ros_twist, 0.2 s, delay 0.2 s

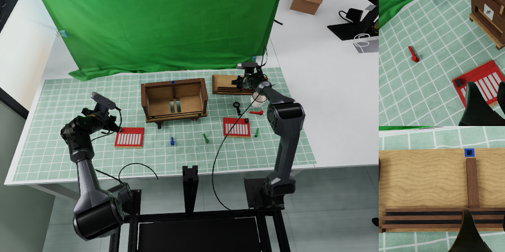R 539 -270 80, 57 -5 -82, -8 -100 0, 34. L 272 324 237, 64 -10 -76, -45 -85 -26, 25. Camera -170 45 951, 48 -3 -88, -5 -100 1

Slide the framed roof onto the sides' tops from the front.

right_twist: {linear: {x: 0.000, y: 0.000, z: 0.000}, angular: {x: 0.00, y: 0.00, z: 0.00}}
right_gripper: {position: 0.035}
left_twist: {linear: {x: -0.009, y: -0.006, z: 0.013}, angular: {x: -0.39, y: -0.13, z: 0.28}}
left_gripper: {position: 0.026}
